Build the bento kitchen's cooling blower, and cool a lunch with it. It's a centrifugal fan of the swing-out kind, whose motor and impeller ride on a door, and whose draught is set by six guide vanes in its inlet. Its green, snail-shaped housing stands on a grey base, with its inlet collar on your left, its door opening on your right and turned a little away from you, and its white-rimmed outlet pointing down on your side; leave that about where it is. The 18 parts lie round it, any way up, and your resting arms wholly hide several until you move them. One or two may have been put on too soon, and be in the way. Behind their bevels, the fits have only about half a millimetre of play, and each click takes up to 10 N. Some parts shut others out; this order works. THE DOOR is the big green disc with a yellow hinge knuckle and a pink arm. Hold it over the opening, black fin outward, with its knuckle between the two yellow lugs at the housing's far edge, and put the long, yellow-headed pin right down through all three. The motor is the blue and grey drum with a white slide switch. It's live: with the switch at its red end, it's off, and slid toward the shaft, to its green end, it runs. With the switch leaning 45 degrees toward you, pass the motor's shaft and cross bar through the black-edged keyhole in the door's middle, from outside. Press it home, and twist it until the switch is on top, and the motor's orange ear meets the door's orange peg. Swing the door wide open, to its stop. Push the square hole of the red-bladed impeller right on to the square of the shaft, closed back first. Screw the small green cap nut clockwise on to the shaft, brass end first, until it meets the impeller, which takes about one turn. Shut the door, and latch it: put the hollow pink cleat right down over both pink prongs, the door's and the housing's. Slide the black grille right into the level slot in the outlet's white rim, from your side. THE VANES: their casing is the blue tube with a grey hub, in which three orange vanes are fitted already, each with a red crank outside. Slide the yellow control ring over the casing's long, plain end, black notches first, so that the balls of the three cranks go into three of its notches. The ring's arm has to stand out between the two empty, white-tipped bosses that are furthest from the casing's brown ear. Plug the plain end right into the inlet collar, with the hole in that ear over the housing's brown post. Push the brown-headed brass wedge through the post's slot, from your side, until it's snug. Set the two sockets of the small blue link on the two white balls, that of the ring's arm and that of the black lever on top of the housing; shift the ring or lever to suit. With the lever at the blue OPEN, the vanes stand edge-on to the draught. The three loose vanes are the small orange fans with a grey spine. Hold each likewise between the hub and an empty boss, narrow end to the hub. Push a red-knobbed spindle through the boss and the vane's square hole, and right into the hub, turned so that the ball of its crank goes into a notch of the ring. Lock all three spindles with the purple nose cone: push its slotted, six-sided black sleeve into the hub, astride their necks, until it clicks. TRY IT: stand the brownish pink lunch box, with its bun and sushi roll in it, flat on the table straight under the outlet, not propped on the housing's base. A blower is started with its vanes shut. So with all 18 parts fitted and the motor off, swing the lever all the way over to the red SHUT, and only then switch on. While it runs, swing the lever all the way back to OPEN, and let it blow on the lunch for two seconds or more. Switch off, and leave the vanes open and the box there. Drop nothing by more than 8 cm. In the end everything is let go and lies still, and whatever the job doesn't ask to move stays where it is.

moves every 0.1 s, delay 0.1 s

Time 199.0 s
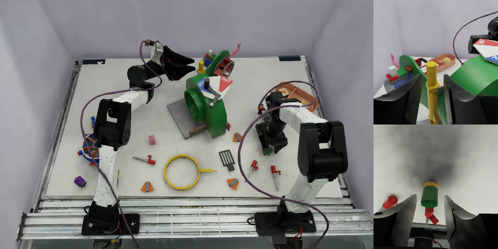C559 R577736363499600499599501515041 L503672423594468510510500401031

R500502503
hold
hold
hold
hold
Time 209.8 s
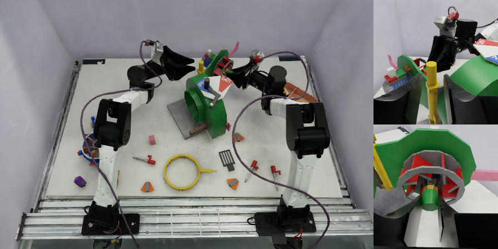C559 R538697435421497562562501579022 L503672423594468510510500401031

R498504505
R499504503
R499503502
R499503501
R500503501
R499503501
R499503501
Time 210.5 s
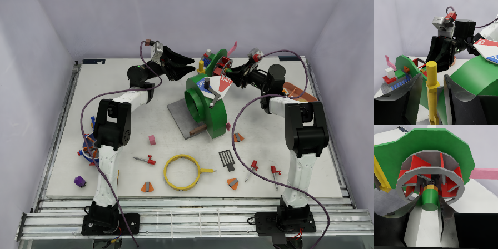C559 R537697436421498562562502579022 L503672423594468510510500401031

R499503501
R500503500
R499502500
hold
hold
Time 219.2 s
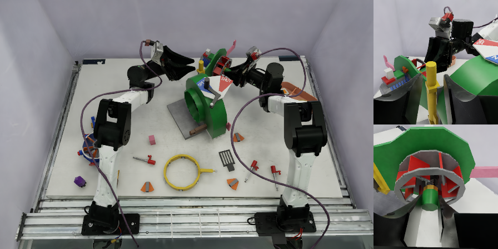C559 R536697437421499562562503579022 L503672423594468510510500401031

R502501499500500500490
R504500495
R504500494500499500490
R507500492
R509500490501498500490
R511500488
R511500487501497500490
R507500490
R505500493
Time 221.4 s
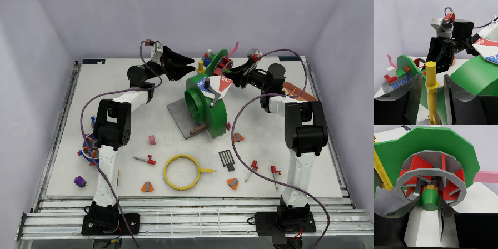C559 R536698436419498559559502581022 L503672423594468510510500401031

hold
hold
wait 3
R499500502499502500490
R498500504499503500490
R496500505499503500490
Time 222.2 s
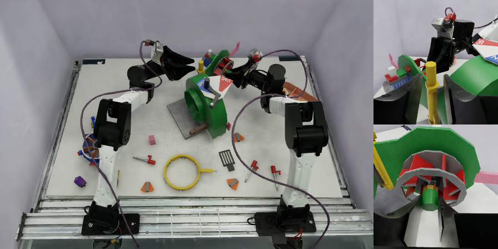C559 R537698435419498559559502581022 L503672423594468510510500401031

R495500506499504500490
R495500505499503500490
R495500505
R495500504
R495500504
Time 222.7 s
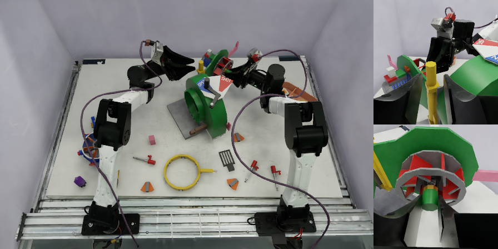C559 R537698436420499560560502580022 L503672423594468510510500401031

R495500504
R495500504
R497500503
R498500503
R499500502
R498500501
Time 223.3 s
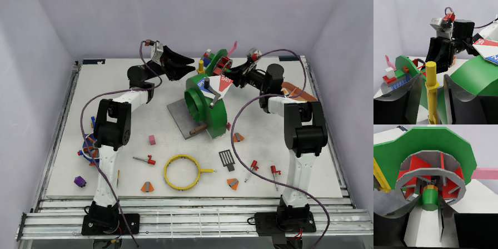C559 R536698436421499562562503579022 L503672423594468510510500401031

hold
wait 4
R499499499
hold
R498499500
R498499501
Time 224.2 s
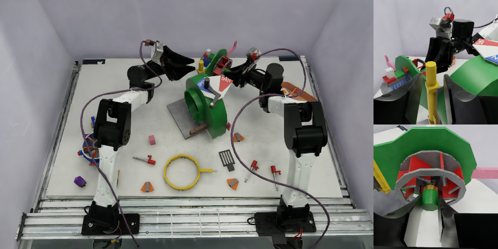C559 R536698437421499562562503579022 L503672423594468510510500401031

R498499501
hold
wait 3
R497499500
R495499501502499500490
R496499501
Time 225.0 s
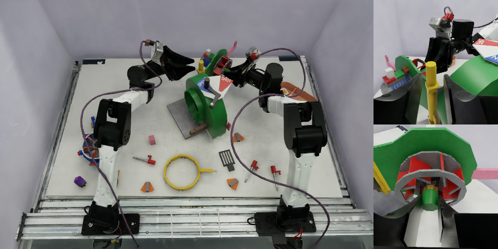C559 R535698437422500562562504578022 L503672423594468510510500401031

R497500501
R498500501
R498500501
R498500501
R498500501
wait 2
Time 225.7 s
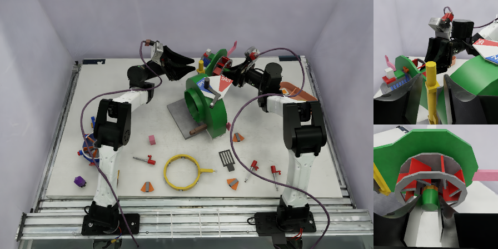C559 R535697437422500562562503578022 L503672423594468510510500401031

hold
hold
hold
hold
hold
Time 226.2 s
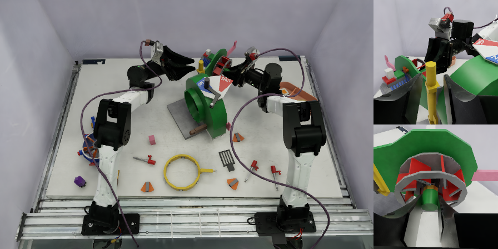C559 R535697437422499562562503578022 L503672423594468510510500401031

R505500496
R509500493
R510500492
R510500489
R513501488
R514501488
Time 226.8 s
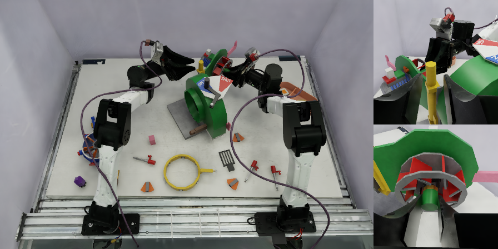C559 R535698437421498561561502579022 L503672423594468510510500401031

R514500489
R510500492497501500490
R507500495496502500490
R505500497496502500490
R505500497496502500490
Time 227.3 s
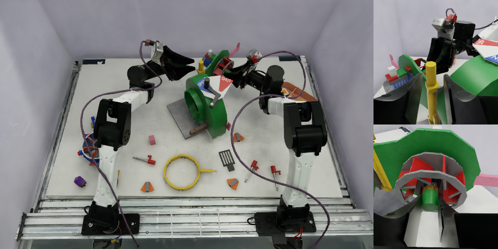C559 R536698436420497560560500580022 L503672423594468510510500401031

R505500497496502500490
R505500497496502500490
R505500497496502500490
R505500497496502500490
R505500497497502500490
R505501497
R504501498
R503501500
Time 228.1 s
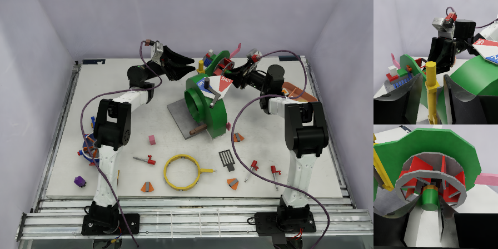C559 R536698435421499561561503579022 L503672423594468510510500401031

R503500501
R502500501
R502500501
R502500501
R502500501
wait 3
R500499500500498503490
R500497499500496505490
R500499500499495506490
R499500502500495506490
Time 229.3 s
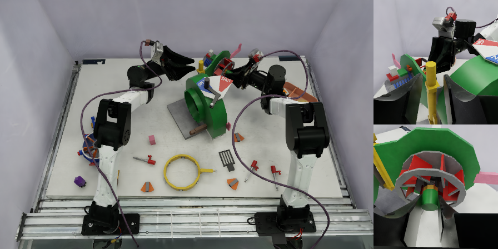C559 R537697434420499560560505580022 L503672423594468510510500401031

R499500503501496505490
R498500504502497503490
R498500504502498502490
R498499505
R498500505
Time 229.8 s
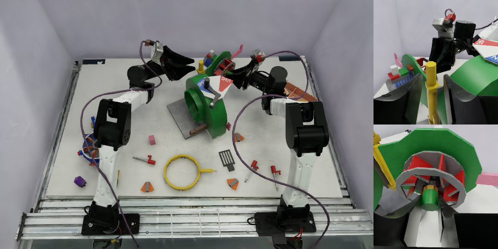C559 R537698434419496558558508581022 L503672423594468510510500401031

R498500505
R498499504
R498499503
R499499502
hold
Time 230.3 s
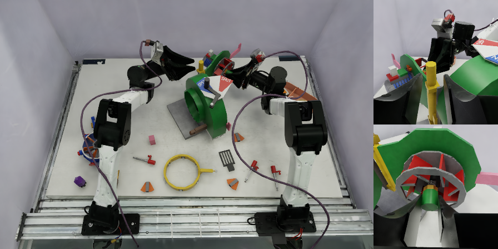C559 R537698435418494557557507582022 L503672423594468510510500401031

hold
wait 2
R500500503
R499499505500502500490
R498500506
R498500505
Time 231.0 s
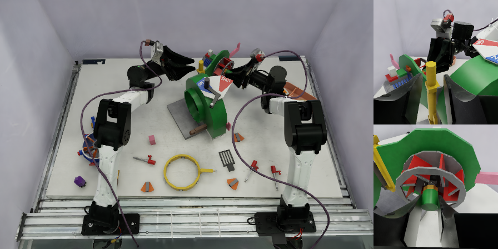C559 R537698435418494557556507582022 L503672423594468510510500401031

R497500506
R496500506
R496500505
R497500504
R497500503
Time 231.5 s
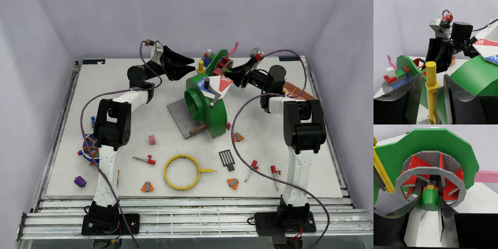C559 R536697436418494557556507582022 L503672423594468510510500401031

R497500503
R497500503
R498500502
R498500501
hold
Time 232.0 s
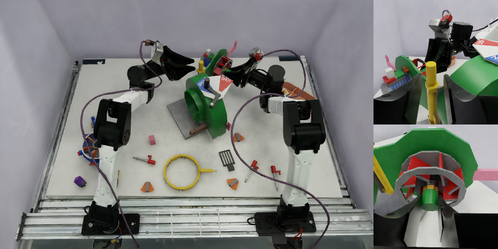C559 R536698437419494558558508581022 L503672423594468510510500401031

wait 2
R497499500501499500490
R495499501
R495499501
R496499501
R498499501
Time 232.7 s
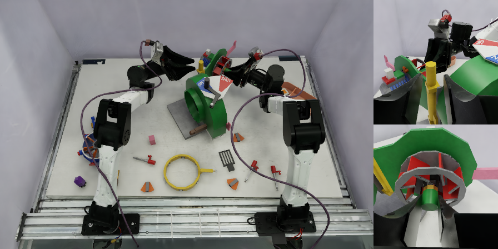C559 R536698437419494559558508581022 L503672423594468510510500401031

R498499501
R498499500
hold
hold
hold
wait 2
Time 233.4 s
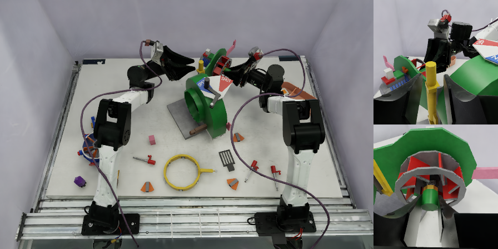C559 R536698438419494559558508581022 L503672423594468510510500401031

R503499496501498500490
R506500493
R507500492
R508500490500497500490
R509500488500496500490
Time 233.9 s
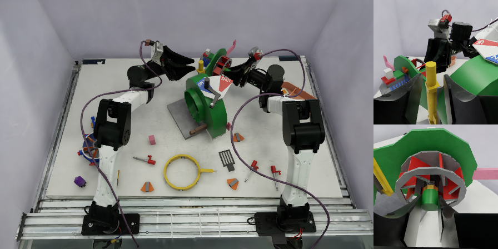C559 R536697437419494558558507581022 L503672423594468510510500401031

R510500488500495500490
R508500490500496500490
R505500494
R504500496
R504500496
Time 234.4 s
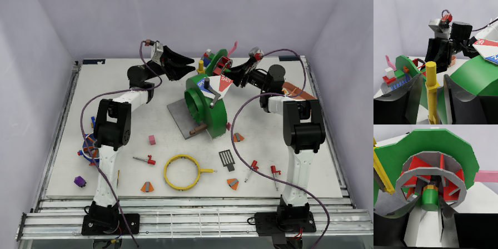C559 R536697437418494557556507582022 L503672423594468510510500401031

R504500496
R505500496
R504499495
R504500496
R504500496
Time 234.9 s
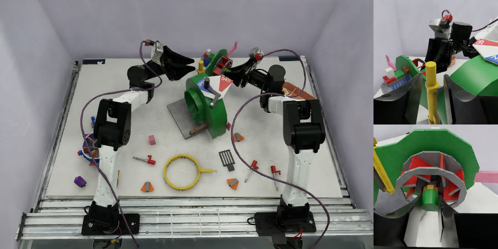C559 R536697436417494556556506583022 L503672423594468510510500401031

R503500497
R503500498
R502500499
hold
hold
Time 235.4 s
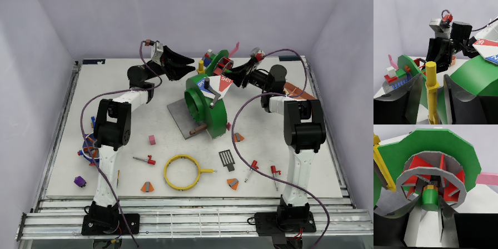C559 R537697436416494554554507584022 L503672423594468510510500401031

hold
R503500499500504499490
R504500499500506497490
R503500499499506497490
R503499501499505498490
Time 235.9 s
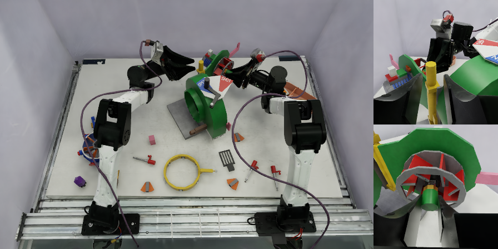C559 R537698435417493555555506583022 L503672423594468510510500401031

R502500502499504498490
R502500503499504498490
R502500503499504498490
R502500503498504499490
R502500502499503499490
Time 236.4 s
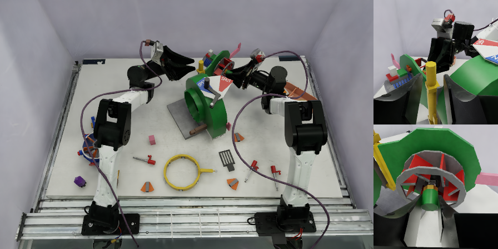C559 R537698435418495557556506582022 L503672423594468510510500401031

R502500502
R502500502
R502500502
R502500501
hold
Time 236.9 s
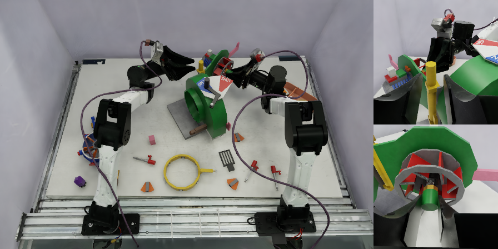C559 R538698436420496560559506580022 L503672423594468510510500401031

R498499497
R494500495500496501490
R493499495500496500490
R493500495500496500490
R493500495500496500490
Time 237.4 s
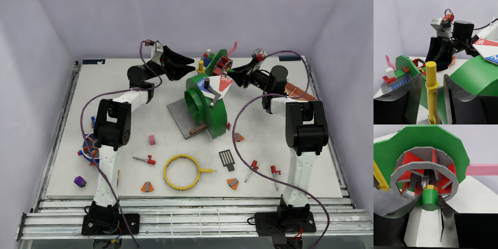C559 R540698437421496562561506579022 L503672423594468510510500401031

R494500496500497501490
R495499497
R497499499
hold
hold
